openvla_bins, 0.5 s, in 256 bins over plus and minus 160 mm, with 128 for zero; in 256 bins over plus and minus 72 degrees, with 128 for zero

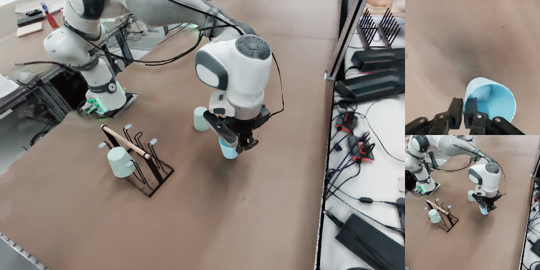R 117 40 691, 5 58 81, -59 -64 50, 3. Camera 648, -12 -66 -74

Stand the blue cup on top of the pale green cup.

78 29 124 128 128 128 0
